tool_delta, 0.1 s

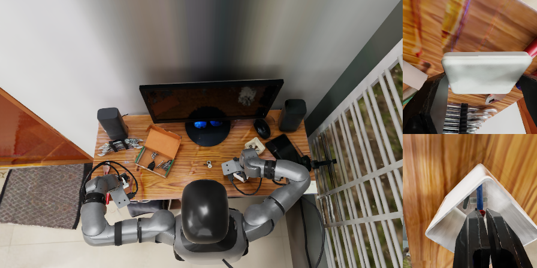R 148 1052 276, 0 100 -1, -20 1 98, 5. L -343 1031 222, -10 97 21, -89 1 -46, 64. Camera 1092, -2 92 39, 100 2 0

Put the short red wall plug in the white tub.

R500500500500500500495 L500500500500500500460
